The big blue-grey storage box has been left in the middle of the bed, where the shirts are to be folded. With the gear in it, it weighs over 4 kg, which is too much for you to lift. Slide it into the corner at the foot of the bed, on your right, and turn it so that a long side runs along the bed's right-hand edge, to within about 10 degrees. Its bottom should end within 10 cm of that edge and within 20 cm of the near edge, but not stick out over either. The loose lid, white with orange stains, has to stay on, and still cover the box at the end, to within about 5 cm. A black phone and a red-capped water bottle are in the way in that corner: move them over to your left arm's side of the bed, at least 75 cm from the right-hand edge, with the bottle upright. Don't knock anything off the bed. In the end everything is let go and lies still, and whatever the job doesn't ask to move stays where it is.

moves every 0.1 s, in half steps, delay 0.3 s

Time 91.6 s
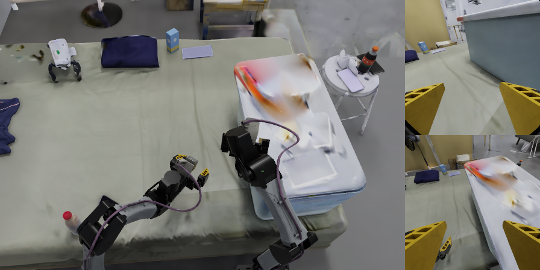C557 R543735401514554583599498485094 L504793407555519581583502444094

done
